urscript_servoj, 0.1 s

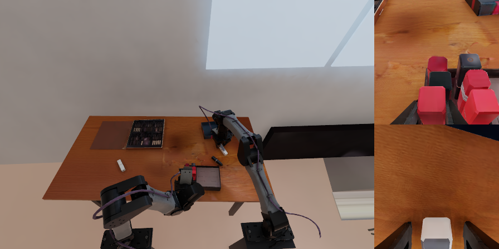R joints 15 157 145 -85 0 -5, 469 -185 14, -11 -3 -99, 35 -94 -1, 40. L joints -68 101 34 23 -54 -38, 257 43 79, 91 -8 -40, -9 -100 0, 19. Camera -116 54 884, 66 -3 -75, -5 -100 0
servoj([0.2627, 2.7315, 2.5327, -1.4887, 0.0050, -0.0921]) # right
rq_move(140) # right
servoj([-1.1835, 1.7559, 0.5907, 0.4043, -0.9509, -0.6587]) # left
rq_move(201) # left

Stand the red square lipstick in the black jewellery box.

servoj([0.2641, 2.7225, 2.5263, -1.4905, 0.0070, -0.0929]) # right
servoj([-1.1709, 1.8009, 0.5916, 0.4643, -0.9278, -0.6456]) # left
rq_move(255) # left
